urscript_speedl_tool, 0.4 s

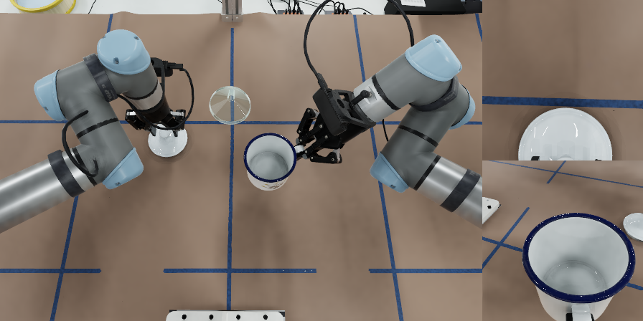R 125 633 255, -60 77 -22, -34 0 94, 15. L -195 731 356, 0 100 0, 100 0 -1, 51. Camera 785, 0 94 35, 100 -1 0

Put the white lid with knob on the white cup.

speedl(in_tool([0.000, 0.000, 0.000, 0.00, 0.00, 0.00]), a=5) # right
rq_move(255) # right
speedl(in_tool([-0.001, -0.001, 0.000, 0.00, 0.00, 0.00]), a=5) # left
rq_move(219) # left
